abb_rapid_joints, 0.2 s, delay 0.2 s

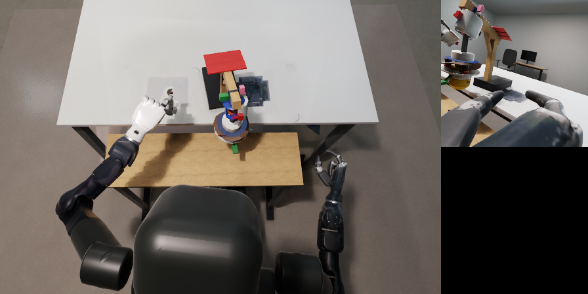R joints 11 -29 -8 -11 23 -6 -11, 380 -377 144, 77 62 14, 59 -78 21, 26, tips -1 90 168, 6 138 173, -6 102 117, -26 105 118, -44 107 116. L joints -32 43 -29 -21 61 13 -10, 503 162 216, 77 -32 -56, 41 -43 81, 66, tips -6 64 181, -5 148 188, 9 98 122, 27 101 123, 45 104 119. Camera 12 -37 1085, 37 1 -93, 4 -100 0
T_ROB_R: MoveAbsJ [10.8,-29.2,-8.5,-10.8,23.1,-6.3,-10.9], vmax, fine, tool0;
T_ROB_R: g_MoveTo 25.8;
T_ROB_R: Set_thumb [-1.3,89.5,168.2];
T_ROB_R: Set_index [5.9,138.0,173.2];
T_ROB_R: Set_middle [-6.4,102.4,117.5];
T_ROB_R: Set_ring [-26.0,104.9,117.8];
T_ROB_R: Set_little [-44.1,107.3,116.1];
T_ROB_L: MoveAbsJ [-31.5,43.4,-29.2,-21.1,60.6,13.0,-10.5], vmax, fine, tool0;
T_ROB_L: g_MoveTo 65.8;
T_ROB_L: Set_thumb [-6.5,64.3,181.4];
T_ROB_L: Set_index [-5.1,147.8,187.7];
T_ROB_L: Set_middle [9.4,98.2,121.7];
T_ROB_L: Set_ring [26.6,101.1,123.5];
T_ROB_L: Set_little [44.6,104.2,119.4];

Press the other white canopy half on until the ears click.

T_ROB_R: g_MoveTo 31.8;
T_ROB_R: Set_thumb [-1.4,90.3,168.0];
T_ROB_R: Set_index [5.9,137.3,173.0];
T_ROB_R: Set_ring [-26.0,104.9,117.6];
T_ROB_R: Set_little [-44.1,107.3,116.0];
T_ROB_L: MoveAbsJ [-26.9,31.6,-23.4,-23.7,62.8,12.0,-9.6], vmax, fine, tool0;
T_ROB_L: g_MoveTo 19.7;
T_ROB_L: Set_index [-5.1,147.6,187.7];
